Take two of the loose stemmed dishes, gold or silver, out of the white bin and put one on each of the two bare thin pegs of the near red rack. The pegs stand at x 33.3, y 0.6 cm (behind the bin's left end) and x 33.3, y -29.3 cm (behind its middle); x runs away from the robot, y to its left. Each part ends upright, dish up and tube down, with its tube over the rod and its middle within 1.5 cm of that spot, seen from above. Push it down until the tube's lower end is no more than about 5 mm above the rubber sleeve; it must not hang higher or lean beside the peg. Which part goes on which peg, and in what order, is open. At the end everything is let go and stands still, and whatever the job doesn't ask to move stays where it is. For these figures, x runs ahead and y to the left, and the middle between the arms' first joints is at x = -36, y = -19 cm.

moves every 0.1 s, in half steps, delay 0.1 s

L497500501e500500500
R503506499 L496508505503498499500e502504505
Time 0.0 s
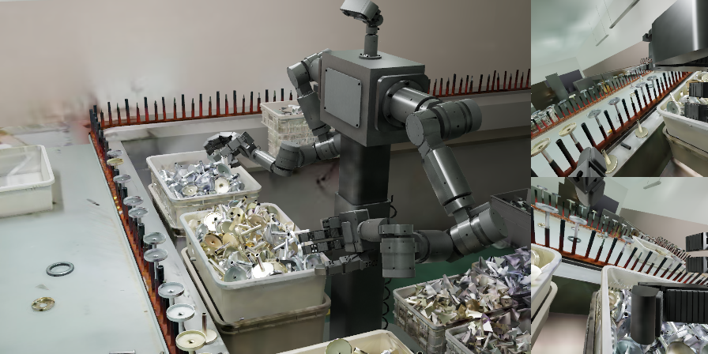C520 R449676797413535466525473407124e543675812 L524671597411533469467499594129e608660588

R503506499 L489510507504494500500e502508511
L481512510509490499500e503510516
L474514512511488500500e504512518
L467516513511486500500e502514522
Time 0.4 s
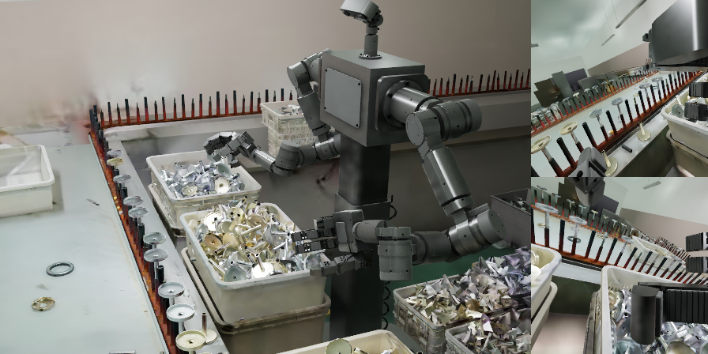C520 R449676797413535466525473407124e543675812 L519672598412533465461494592129e608662591

L462518516513482500500e503518527
L458518516515480501500e503520531
L455518517517478500500e503520533
L450518520519476501500e501520537
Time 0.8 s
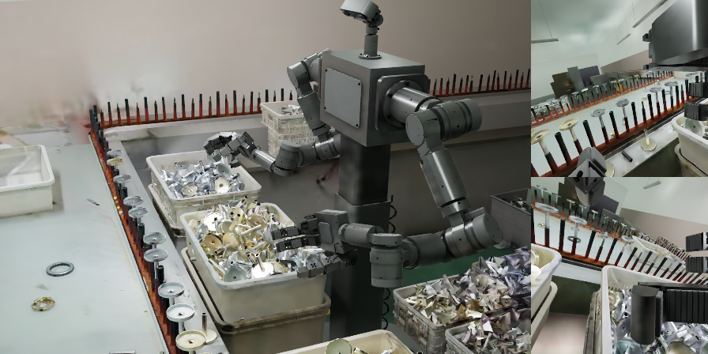C520 R449676797413536466525473407124e543675812 L510674601417535457449486585129e607664595

L447520521519474501500e502520541
L447520521522472499500e501520543
L449520522524472498500e500520545
L449520522526470499500e499518549
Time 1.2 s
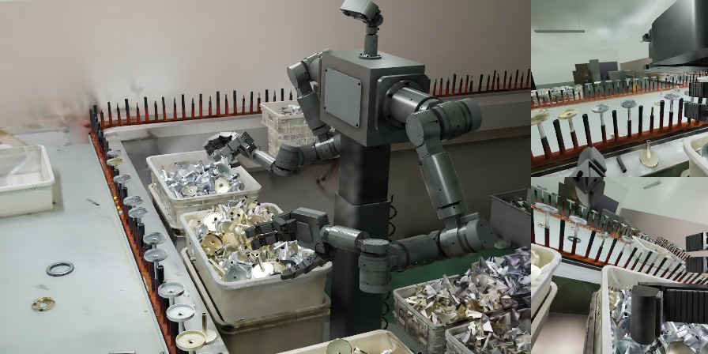C520 R449676797413536466525473407124e543675812 L497677605427542446434473570129e607669604

L450518520526468499500e500518551
L452518520527468497500e499516553
L456518522529468496500e499514555
L460518521531466497500e499512555
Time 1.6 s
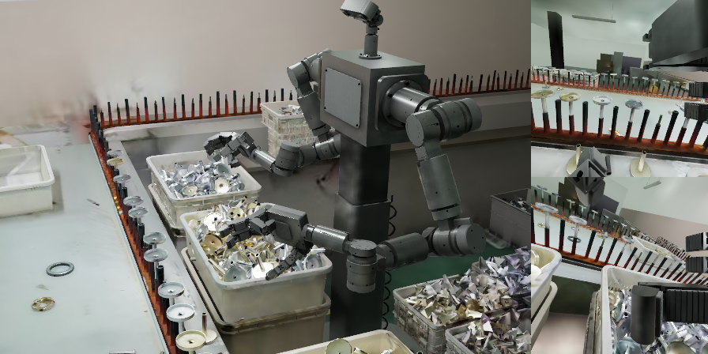C520 R449676797413536466525473407124e543675812 L484679609443556439418461541129e606672616

L462516522531466497500e500510558
L468516522532466495500e497508559
L473516522534466495500e497506559
L478516524534466495500e497502559
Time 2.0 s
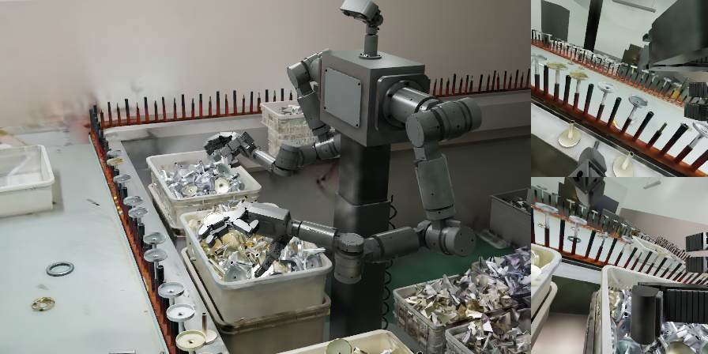C520 R449676797413536466525473407124e543675812 L476682613460571442410457508129e605674628

L485514524534466494500e497500559
L491514524535468492500e495498558
L495514526535468492500e496496556
L498512527534468494500e496494556
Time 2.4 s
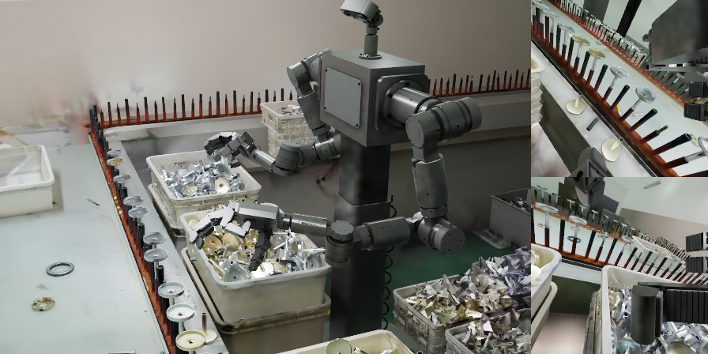C520 R449676797413536466525473407124e543675812 L473683617477586455411463474129e603674640

L506512530534468494500e497492554
L510514529535470492500e496490552
L514512531535472492500e494488549
L517508530533472491500e495486547
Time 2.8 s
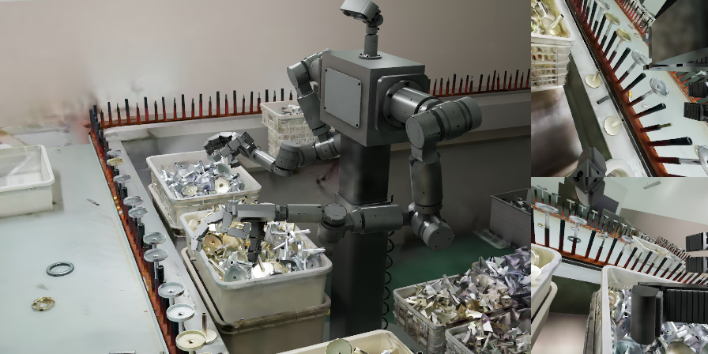C520 R449676797413536466525473407124e543675812 L474685623490596475419477446129e601672651

L520510533531472490500e494486545
L522508534531474492500e494482557
L522504534530476494500e494482545
L526508533527478491500e497484537
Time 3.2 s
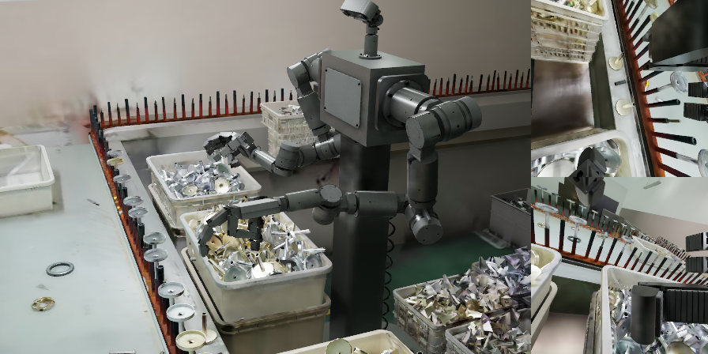C520 R449676797413536466525473407124e543675812 L479685629498600497431497428129e600668660

L526504533525480490500e496484535
L525504531524482492500e497484531
L524504528524484494500e498486527
L522504527519486494500e500488523
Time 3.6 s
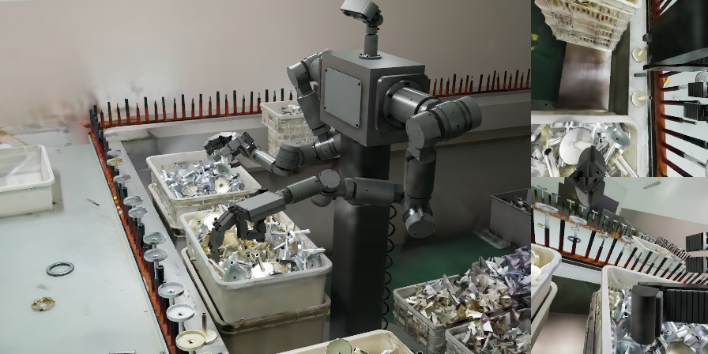C520 R449676797413536466525473407124e543675812 L483685635502599515442514420128e599666666

L520502527517488496500e499488521
L519502522515490495500e499490519
L515502516510492495500e499492515
L510504512508494496500e498494510
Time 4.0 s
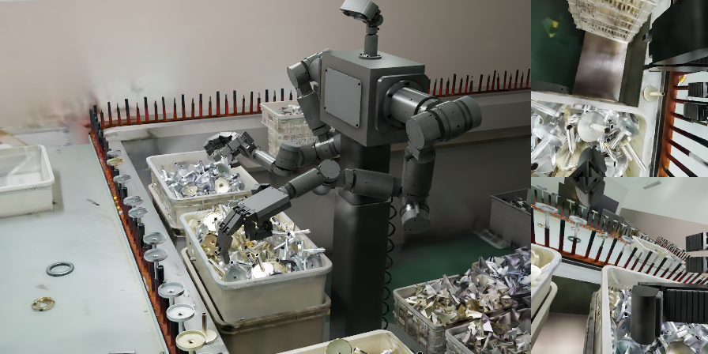C520 R449676797413536466525473407124e543675812 L487684639503597525449524417128e598664669

L507504509505498498500e500496506
L504504506e501498503
L502506505
L503506503
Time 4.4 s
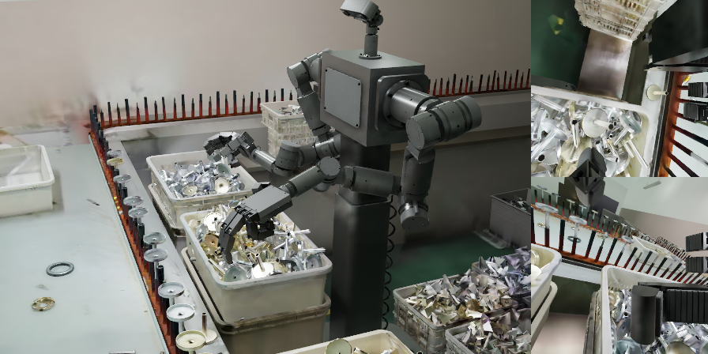C520 R449676797413536466525473407124e543675812 L487684640503596527450525417128e598663670

L503504503
L502504505
L503506503
L503506503
L503504503
L503504503
L503504503
L503506503
L502506505
L503504503
L503504503
L505516510499494497460
L505528515495488496460
L506530513493490497460
L506526513493492497460
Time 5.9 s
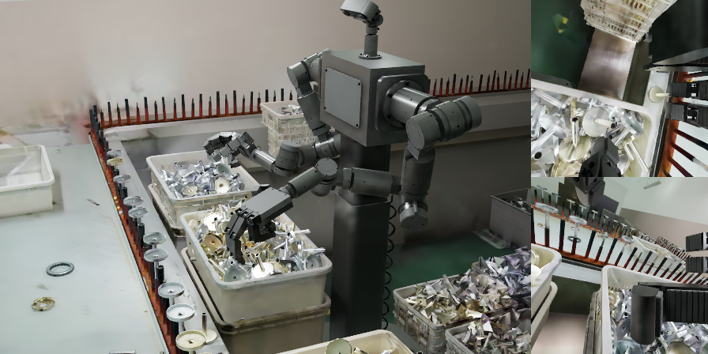C520 R449676797413536466525473407124e543675812 L488687642502597526456524414060e598663671

L506526513493490497496
L505526515493488497490
L507528515493488495500
L506524513494490498500
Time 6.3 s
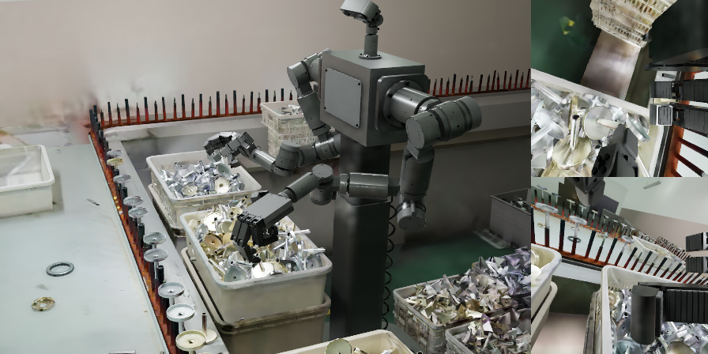C520 R449676797413536466525473407124e543675812 L489694645502598521465520409032e596663670

L506524513494490498500
L505528515493488495500
L505528515493488497500
L505524515494490498500
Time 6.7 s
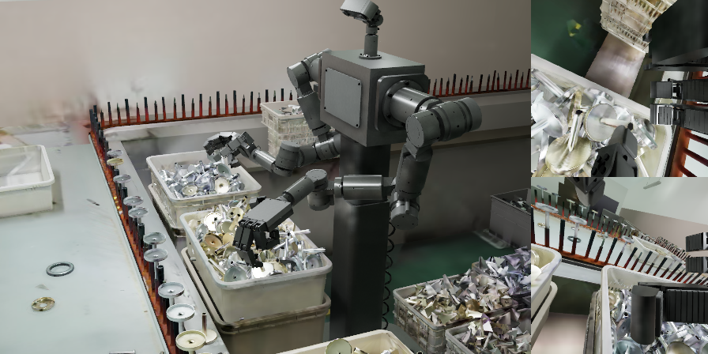C520 R449676797413536466525473407124e543675812 L489699647501599516474516405032e593662671

L508524514
L508526512
L509526510
L509524510
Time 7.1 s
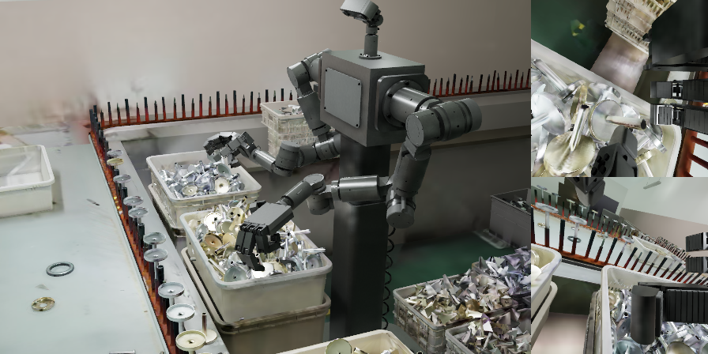C520 R449676797413536466525473407124e543675812 L490702649501599515476515404032e591661671

L509522510
L507520505501502498495
L506518502501502498495e500506487
L505512504500500500471
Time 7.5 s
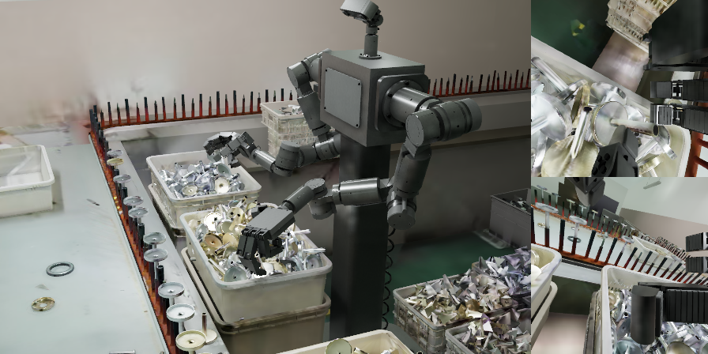C520 R449676797413536466525473407124e543675812 L491706649501599515475515404027e591662670

L502504505500500500473
L504504506
L505504504
L503504503
